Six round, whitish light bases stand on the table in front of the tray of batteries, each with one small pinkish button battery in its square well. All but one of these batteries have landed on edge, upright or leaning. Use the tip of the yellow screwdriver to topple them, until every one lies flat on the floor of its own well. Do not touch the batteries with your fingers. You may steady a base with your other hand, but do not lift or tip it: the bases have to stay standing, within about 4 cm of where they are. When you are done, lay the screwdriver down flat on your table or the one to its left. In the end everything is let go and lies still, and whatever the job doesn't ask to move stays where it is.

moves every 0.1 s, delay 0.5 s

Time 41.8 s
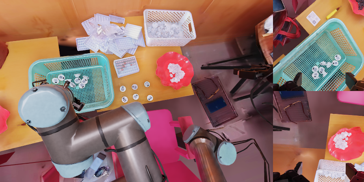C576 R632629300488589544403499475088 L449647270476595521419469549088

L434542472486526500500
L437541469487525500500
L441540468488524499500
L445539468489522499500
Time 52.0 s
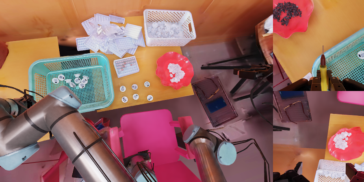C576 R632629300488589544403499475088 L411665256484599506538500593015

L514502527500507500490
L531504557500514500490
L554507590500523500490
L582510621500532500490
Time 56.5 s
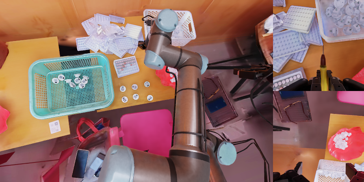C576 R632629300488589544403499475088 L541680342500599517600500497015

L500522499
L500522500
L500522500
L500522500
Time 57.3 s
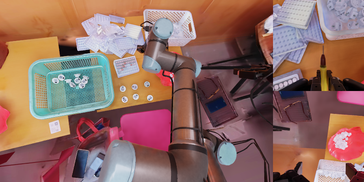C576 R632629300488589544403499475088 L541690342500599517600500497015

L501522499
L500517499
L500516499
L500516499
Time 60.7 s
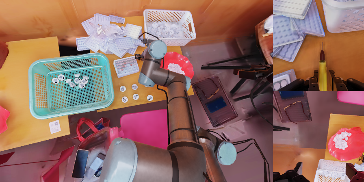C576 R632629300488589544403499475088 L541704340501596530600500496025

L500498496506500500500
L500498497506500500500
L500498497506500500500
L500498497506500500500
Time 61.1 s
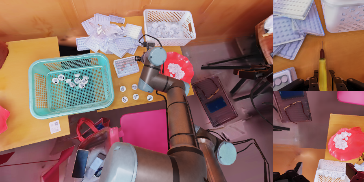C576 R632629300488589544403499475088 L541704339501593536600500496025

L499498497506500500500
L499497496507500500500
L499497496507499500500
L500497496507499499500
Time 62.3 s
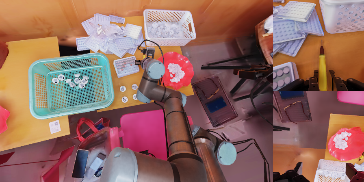C576 R632629300488589544403499475088 L541703336502587549600500497025

hold
hold
hold
L500500500500500501475
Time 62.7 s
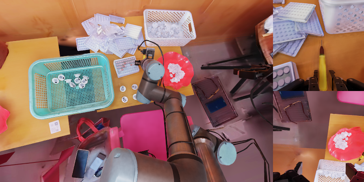C576 R632629300488589544403499475088 L541703336502587550600500496025

L500500500500500501475
L500500500500500500475
hold
L500500500500500500485
L500500500500500500485
L500500500500500500485
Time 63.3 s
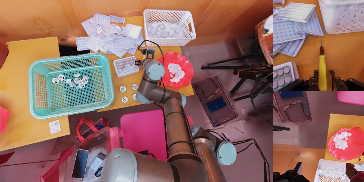C576 R632629300488589544403499475088 L541703336502587550600500496025

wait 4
L500496500
L500491500
L500481500
L500473500
L497467491492497498490
L493464481485494495490
L490464472479492493490
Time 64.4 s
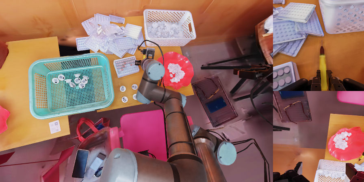C576 R632629300488589544403499475088 L541703336502587550600500496015

L487465465474490492490
L486466461472490491490
L485467460471489490490
L486469460470489490490
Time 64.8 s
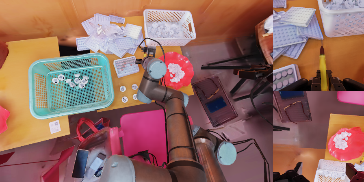C576 R632629300488589544403499475088 L541697335502587549600500497015

L486470460470489490490
L487472461470489490490
L487474462470489490490
L488479466472489491490
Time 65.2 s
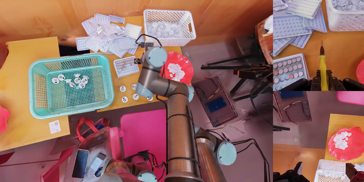C576 R632629300488589544403499475088 L538689328505595531600493505015

L490482470474490492490
L491484474477491493490
L492486476478491493490
L492488478479492493490
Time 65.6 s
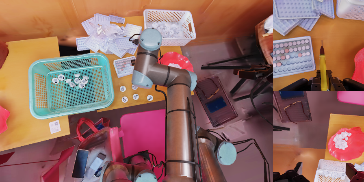C576 R632629300488589544403499475088 L535682319511599507598488516015

L493489479479492494490
L495493485484494495490
L495494486485494495490
L495494487485495495490
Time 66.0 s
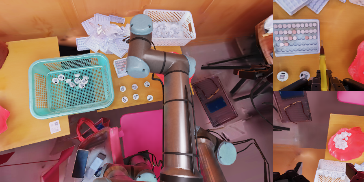C576 R632629300488589544403499475088 L533677311519597486595485527015

L495495487485494495490
L496495488486495496490
L496496489486495496490
L496496489486495496490
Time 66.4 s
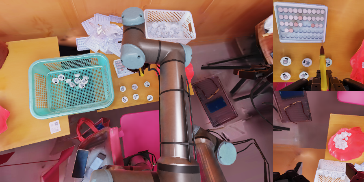C576 R632629300488589544403499475088 L531674306525593472593486535015

L496497490486495496490
L497497490486495496490
L497498492489496496490
L498498493489496496490
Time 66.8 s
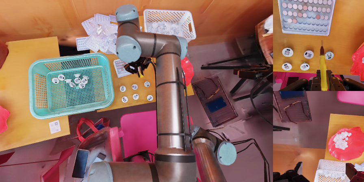C576 R632629300488589544403499475088 L530672303530588462590486541015

L498498493489496496490
L498499494489496496490
L498499494489496497490
L498499495490496497490
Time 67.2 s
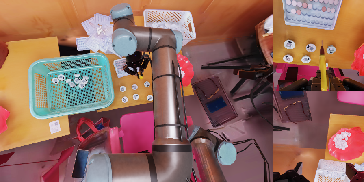C576 R632629300488589544403499475088 L529671300535582454588488546015

L498499495490497497490
L498500495491497497490
L498500496490497497490
L498500496490496497490
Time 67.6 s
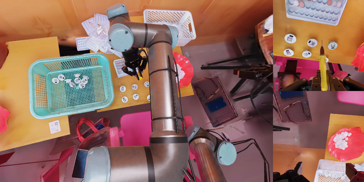C576 R632629300488589544403499475088 L529671299539576448586490549015

L498500496490496497490
L498500496490496497490
L498500496490496497490
L499501496488496496490
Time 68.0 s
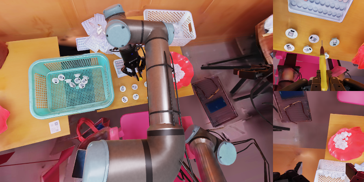C576 R632629300488589544403499475088 L528670297542571443585492553015

L499501496487495496490
L499501496485495495490
L499501496486495495490
L499501497489496496490
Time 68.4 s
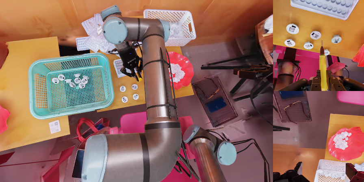C576 R632629300488589544403499475088 L528670296546565439583494556015

L499502498493497497490
L499502499496498499490
hold
hold
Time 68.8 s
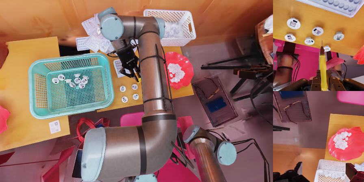C576 R632629300488589544403499475088 L528670295550557435581497559015

hold
hold
hold
hold
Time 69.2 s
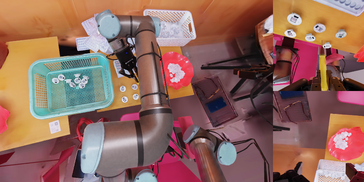C576 R632629300488589544403499475088 L528670295553551432579499561015

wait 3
L500503499
L500507498
L500512498
L500514498
L500516498
L500517499
L500517499
L500517499
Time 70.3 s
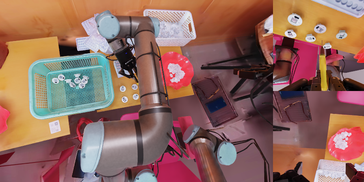C576 R632629300488589544403499475088 L528671295553550432579500562015

L500516499
L500516499
L500513500
L499511500
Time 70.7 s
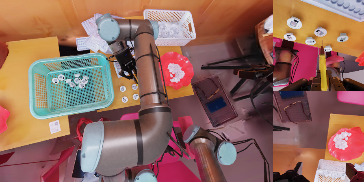C576 R632629300488589544403499475088 L528674294553550432579500562015

L498508500
L497506500
L496504500
L495503500
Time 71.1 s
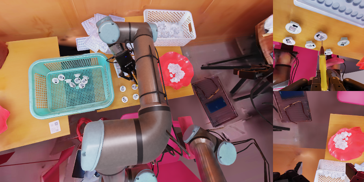C576 R632629300488589544403499475088 L528678294553550432579500562015

L495501500
L495500500
L497499500
L499498500
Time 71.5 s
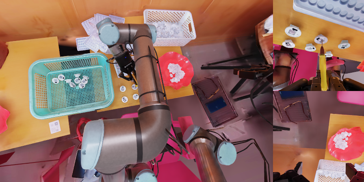C576 R632629300488589544403499475088 L527680294553550432579500562015

L500495500
L502493500
L501492500
L501491499
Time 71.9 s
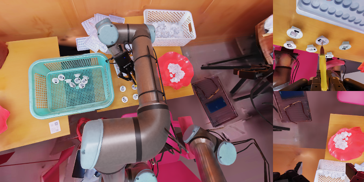C576 R632629300488589544403499475088 L526681294553550432578500562015

L499491500
L498492500
L495495500
L493497500
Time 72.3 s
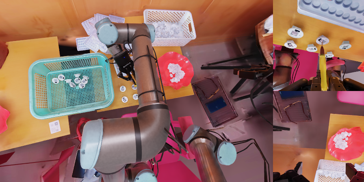C576 R632629300488589544403499475088 L526680294553550432578500562015

L493499500
L493501500
L495503501
L496504500
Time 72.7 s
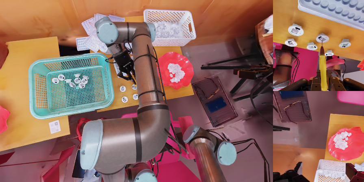C576 R632629300488589544403499475088 L526679294554550432578500562015

L499503500
L501502500
L503501500
L504501499
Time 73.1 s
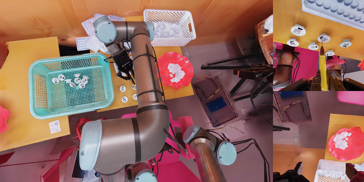C576 R632629300488589544403499475088 L524678295553550432578500562015

L506500499
L507499499
L508499499
L509499499
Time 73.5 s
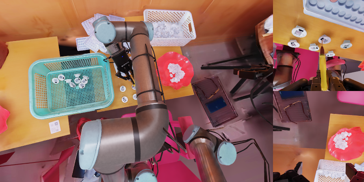C576 R632629300488589544403499475088 L524679295553550432578500562015

L509500499
L509502499
L508501499
L506501499
L504496499
